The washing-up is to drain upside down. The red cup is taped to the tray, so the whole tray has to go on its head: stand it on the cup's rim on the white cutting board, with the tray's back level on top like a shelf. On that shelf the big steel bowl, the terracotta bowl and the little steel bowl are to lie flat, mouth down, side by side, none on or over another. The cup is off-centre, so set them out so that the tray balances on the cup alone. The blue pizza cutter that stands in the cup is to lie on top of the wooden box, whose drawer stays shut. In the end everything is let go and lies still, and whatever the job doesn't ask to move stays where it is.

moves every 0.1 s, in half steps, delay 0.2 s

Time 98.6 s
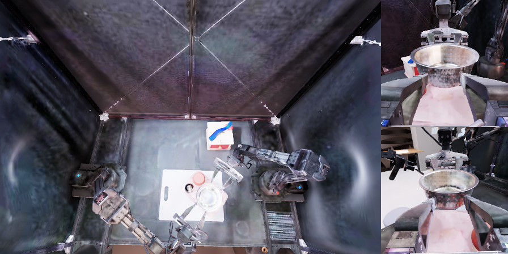C565 R533720278437505423423494563044 L520721259562503578422501562045

R518514500 L526478528
R511514499 L521480527
R508514497 L515480525
R507514495 L514480523
R507514495 L514480523
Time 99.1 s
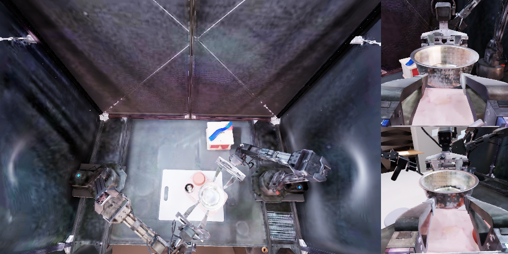C565 R535719279436504423423494563044 L523720259563502578422502563045

R504514496 L513482522
R503514497 L510486522
R501512499 L508488524
R501512499 L508488524
R501512499 L508488524
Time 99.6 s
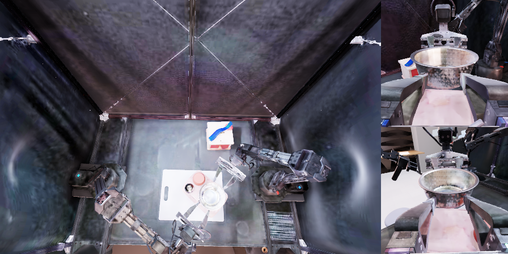C565 R536720279437504423423494563044 L523719259563501578422502563045

R500512497 L508490524
R500512497 L508490524
R500512497 L508490524
R500512497 L508490524
R501512496 L508490524
R500512497 L508490524
R501514499 L513492530499494499500
R503518500 L515496537499494499500
R503518500512498516500 L513498536514494518500
R501516499527498535500 L512498535530494538500
R501514496546498560500 L512496532550494564500
R503514494559498575500 L512496532562494580500
R503512494565500583500 L512496532567494587500
R503512494568500586500 L509498532569494591500
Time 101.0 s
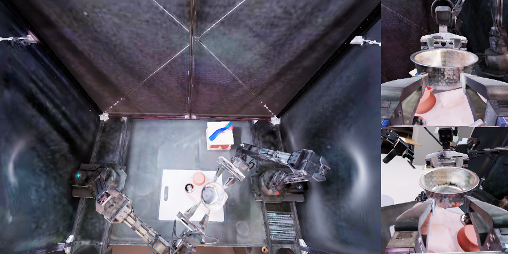C565 R537721279435503424434448554044 L525721259563501578431455557045

R503512494568498586500 L509496532569494591500
R503512494570498587500 L509494532569492591500
R504514493568498586500 L507496534569492591500
R504514493567498584500 L507494534569492588500
R505516491567498584500 L506492535569494588500
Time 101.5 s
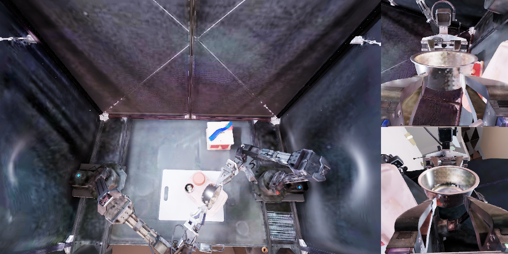C565 R537723279434499425498400503044 L524725259563501578491401508045

R505516491568496586500 L506492535570494590500
R505520491570496584500 L506492535570494590500
R504520493568498583500 L506492535570492590500
R503518494568498583500 L506490535570494590500
R503518494567498581500 L505488537569494588500
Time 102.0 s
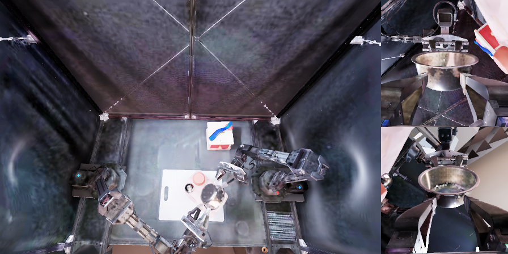C565 R536725279437495423564441451044 L522728261562501578559434454045

R500518494556498566500 L505486537556494572500
R498516496544498553500 L505482537543494554500
R498528496528498523500 L506496535512496535500
R497542497518498498500 L506508535488496522500
R496552496516498485500 L506518535474494517500
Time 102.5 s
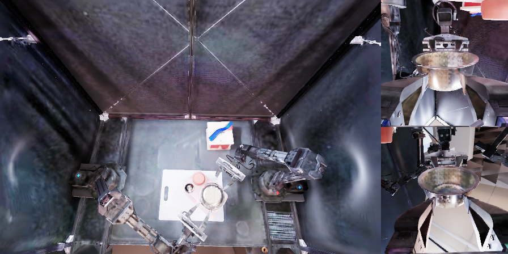C565 R535727280439496421579504439044 L519729263562502578578498438045

R496554496516498485500 L506522532470494519500
R496552496516498485500 L506520529468496517500
R497552495515498484500 L509516526467496516500
R498548493513498485500 L510512525468496514500
R498542493512498487500 L510508525474496511500
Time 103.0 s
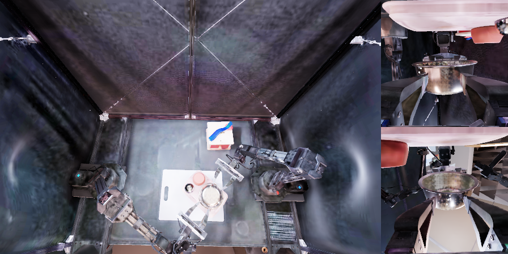C565 R535737281439513422579505439045 L518739264559527576579501439045

R497536492509498487500 L510502522476496508500
R497524492505498491500 L510490522485496502500
R497518492503498494500 L511486523486496501500
R497518492503498494500 L511486523486496501500
R498522493504498493500 L511488523485498502500
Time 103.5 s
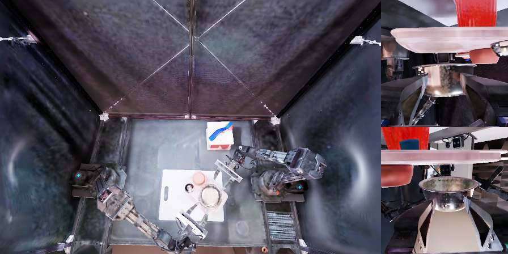C565 R535742281440524424579505439045 L518745263555543572580501439045

R498522493504498493500 L511488523486498504500
R498522493504498493500 L513488522485498502500
R497516492501498493500 L513482522490496499500
R498512490 L513474522493496496500
R498508490 L513470522495496493500
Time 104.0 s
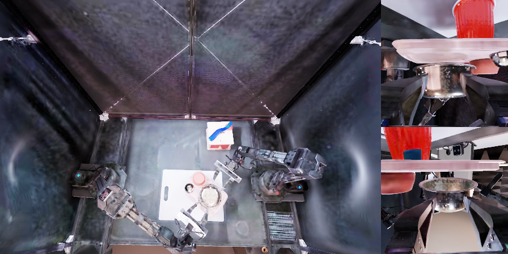C565 R535746282441529425579505439045 L517749263552552568580501439045

R498506490 L513472525497496495500
R498506493 L513472525497496495500
R500506492 L513472525497496495500
R497506492 L513472525498496493500
R497506492 L513472525498496493500
R497506492 L513470525498496493500
R497506492 L513472525498496493500
R497506492 L513470525498496493500
R497506492 L513472525498496493500
R497506492 L513472525498496493500
R498514490 L513486525498496493500
R498524490 L514500523498496493500
R498528490 L514504523500498494500
R499524489 L513508525
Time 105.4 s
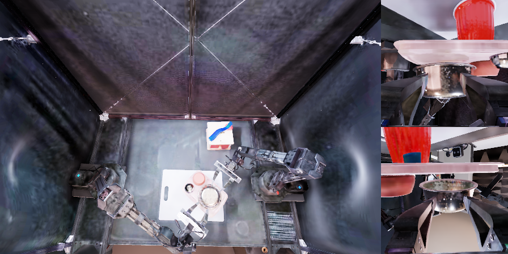C565 R535747282441530425580505440045 L517749262552552568580499440045

R499518489 L511510523
R500514492 L511506521
R501512493 L506504511501500499500
R500510497497500497500 L503504500499502499500
R503506500 L500498497
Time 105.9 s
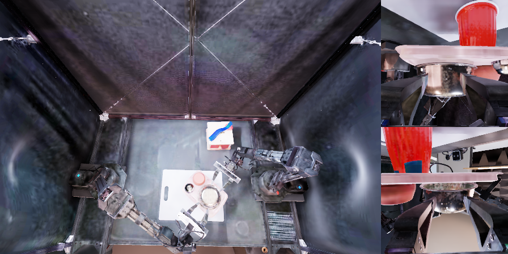C565 R535750282442531425580505440045 L518751262552552567580498440045

R507504504 L497496495
R518500516 L486490480
R529496531 L474486466
R536488543 L460468446
R539484546 L454456429
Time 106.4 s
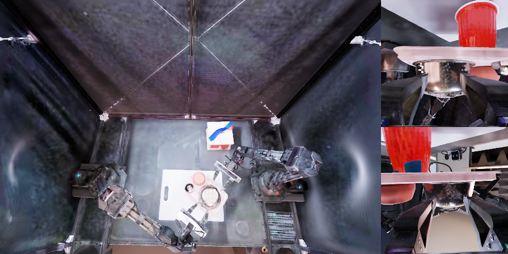C565 R537749284442530424580504440045 L517751263551552568581498441045

R535484542 L453448420496506499500
R526490528 L467450435494506497500
R520492523 L473454446494506497500
R518492519 L475456453494506497500
R517492520 L475456453494506495500
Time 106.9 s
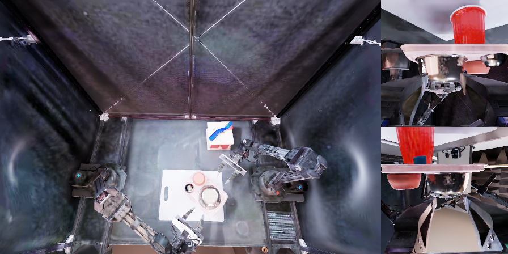C565 R543745291442530424580504440045 L511747256550552570581500441045

R515494519 L475460453494506495500
R514496515 L478462453496506496500
R512498514 L479464457494506497500
R511498512 L478466459494506497500
R511498512 L479466460494506497500
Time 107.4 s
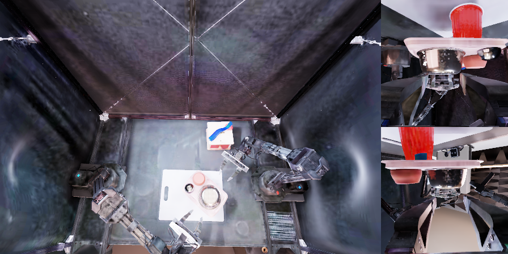C565 R546743294442530424580504440045 L509743253550551570581500442045

R509498514 L478466459493506496500
R508500512 L481472461493506496500
R505504507 L485476465496506496500
R504504504 L486478468496506496500
R503504503 L487478467494506497500
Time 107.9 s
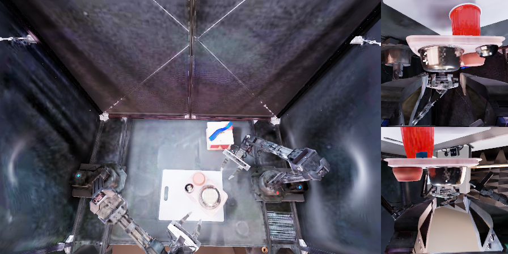C565 R547742296442530424580504440045 L508741252550552570581500442045

R503504503 L487480470494506497500
R503504503 L486482468496508496500
R502504504 L487486475497506497500
R502504504 L494490486
R501504501 L497498497
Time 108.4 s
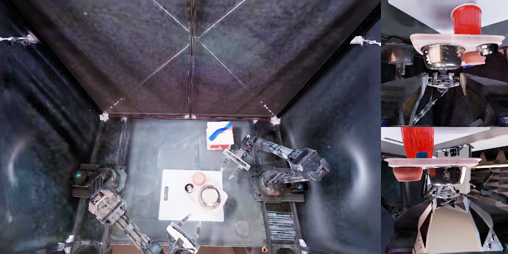C565 R548742296442530424580504440045 L506738248552552567580498440045

hold
hold
hold
hold
hold
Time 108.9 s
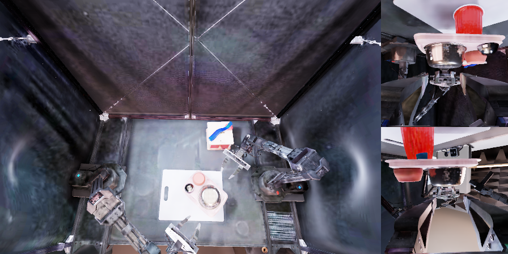C565 R548742296442530424580503440045 L506738247553552567579497439045

hold
hold
hold
hold
hold
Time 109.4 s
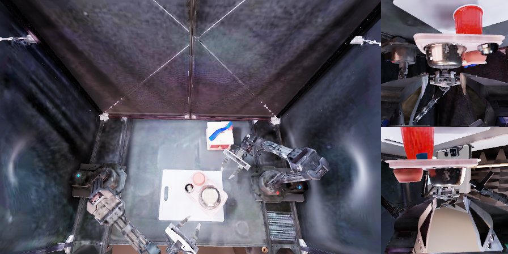C565 R548742296442530424580503440045 L506738247553552567579498439045

hold
hold
hold
hold
hold
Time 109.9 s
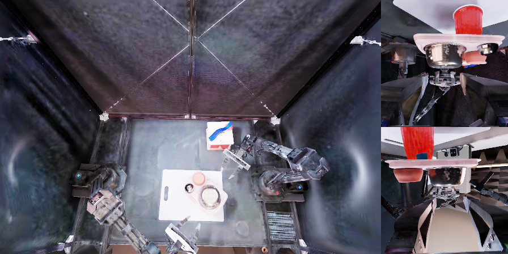C565 R548742296442530424580503440045 L506738247553552567579498439045

done
